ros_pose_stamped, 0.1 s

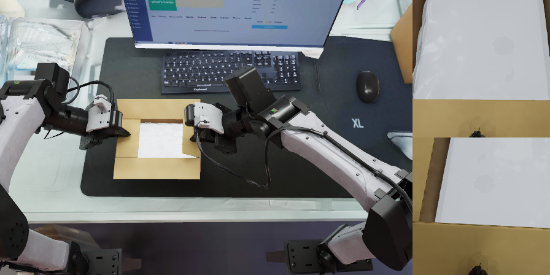R 264 7 161, -2 76 -65, 100 0 -3, 0. L 289 173 148, -5 -77 -63, -100 6 1, 0. Camera 8 -2 865, 35 -2 -94, -5 -100 1
right_pose: {position: {x: 0.2643, y: 0.0069, z: 0.1614}, orientation: {x: -0.647, y: -0.636, z: -0.288, w: 0.307}}
right_gripper: {position: 0.0000}
left_pose: {position: {x: 0.2887, y: 0.1732, z: 0.1485}, orientation: {x: 0.621, y: -0.657, z: 0.292, w: 0.313}}
left_gripper: {position: 0.0000}

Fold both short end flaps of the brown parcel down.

right_pose: {position: {x: 0.2787, y: 0.0217, z: 0.1310}, orientation: {x: -0.660, y: -0.625, z: -0.297, w: 0.291}}
left_pose: {position: {x: 0.2857, y: 0.1680, z: 0.1235}, orientation: {x: 0.627, y: -0.656, z: 0.286, w: 0.307}}
